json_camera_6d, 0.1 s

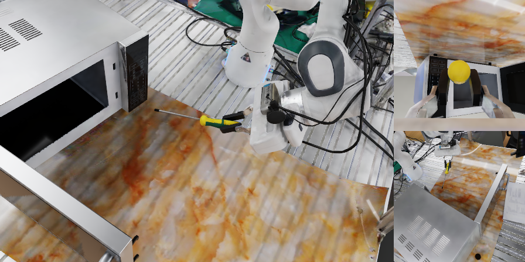R 75 -18 841, -86 18 48, -18 77 -61, 26. Camera 784, 13 -60 -79
{"arm": {"position": [0.075, -0.018, 0.841], "rotation": [0.484, 0.613, 0.625, -0.180, 0.769, -0.614], "gripper": 0.026}}

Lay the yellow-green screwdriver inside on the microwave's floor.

{"arm": {"position": [0.042, 0.015, 0.819], "rotation": [0.474, 0.619, 0.626, -0.187, 0.766, -0.615], "gripper": 0.000}}
